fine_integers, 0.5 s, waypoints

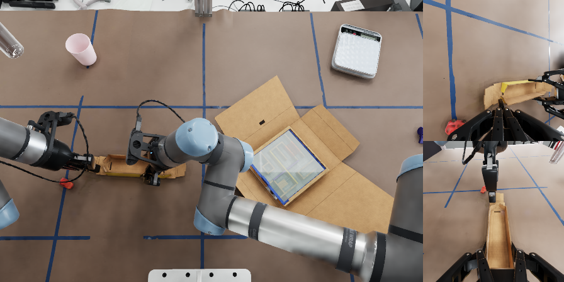R 396 163 19, 2 54 -84, 100 -5 -1, 56. L 387 298 38, -2 -42 -90, -5 -90 43, 1. Camera 189 -20 792, 35 -1 -94, -1 -100 1
39635,16296,1912,-19468,-18532,-5572,5605,38716,29795,3839,27014,-695,-145,68

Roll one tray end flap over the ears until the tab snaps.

39629,16285,1903,-19446,-18556,-5688,5560,39544,32544,6120,27460,-706,-124,3439
